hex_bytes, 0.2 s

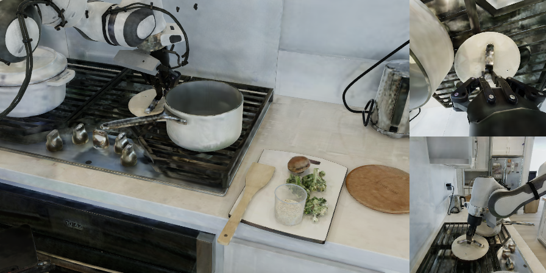R -118 640 1264, 11 98 16, -83 0 56, 23. Camera 724, 0 53 85, 100 0 0

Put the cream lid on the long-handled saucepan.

7FB8047F98077F780BFFF
